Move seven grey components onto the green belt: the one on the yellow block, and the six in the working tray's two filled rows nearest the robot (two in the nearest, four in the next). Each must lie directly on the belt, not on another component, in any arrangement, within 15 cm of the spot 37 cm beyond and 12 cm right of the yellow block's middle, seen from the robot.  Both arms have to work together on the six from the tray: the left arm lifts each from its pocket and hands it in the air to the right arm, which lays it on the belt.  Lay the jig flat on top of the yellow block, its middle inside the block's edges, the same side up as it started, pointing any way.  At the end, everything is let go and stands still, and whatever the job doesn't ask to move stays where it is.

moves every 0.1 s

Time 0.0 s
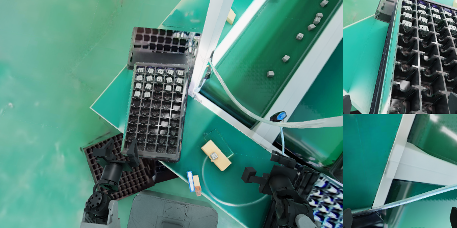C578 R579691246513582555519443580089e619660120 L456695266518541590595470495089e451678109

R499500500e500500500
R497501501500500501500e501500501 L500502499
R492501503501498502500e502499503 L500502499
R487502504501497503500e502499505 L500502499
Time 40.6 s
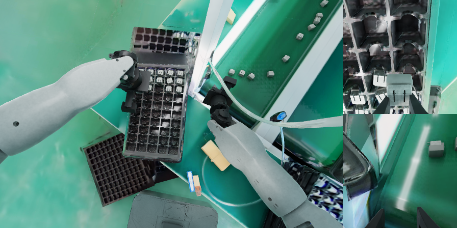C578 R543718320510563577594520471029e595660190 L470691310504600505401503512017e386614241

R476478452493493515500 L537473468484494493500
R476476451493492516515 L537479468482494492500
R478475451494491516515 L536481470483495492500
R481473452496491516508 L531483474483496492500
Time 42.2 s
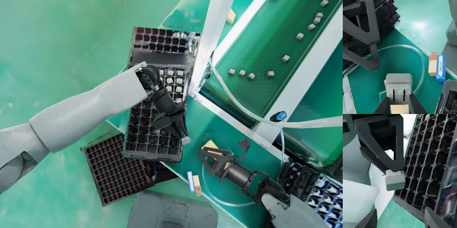C578 R520675255420523555542588524043e633646143 L509677265552536422417544465017e399627242

R505496486504497505500 L517493483488500490500
R504499492502498502500 L513495485492501493500
R502501496 L511495487495500495500
R501503499 L507494495499500497500
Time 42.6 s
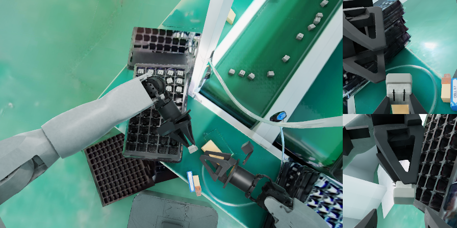C578 R521673252418518554538588527043e634644141 L514678258554522419421546460017e402633240

R501502500 L503493501
L502492504e500501499
L502492504e500501499
L502493503
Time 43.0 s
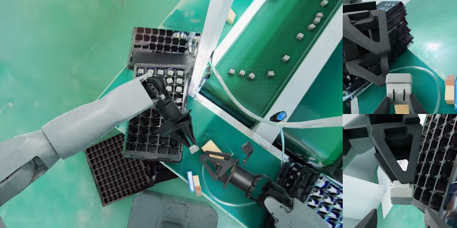C578 R521674252418519554538588527043e634644141 L514676258555521419422547460017e402634240

L501496501
L500497502
L500498502
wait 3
R493501503500500500494
R487503507500500500494
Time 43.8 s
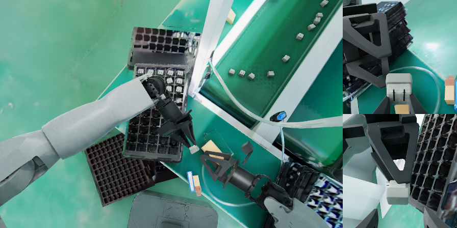C578 R521674253418520554539588527039e634645141 L514676258554521419422547460017e402634240

R482503509501500501490
R480502508501500501494
R485501507
R489499507
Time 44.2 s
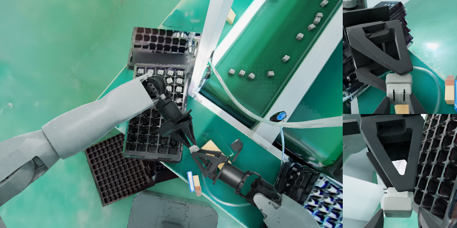C578 R514676255418519554539588527031e630650144 L514676258554521419422547460017e402634240

R493499506
R495500504
R497500501500500501494
R498500501500500500494
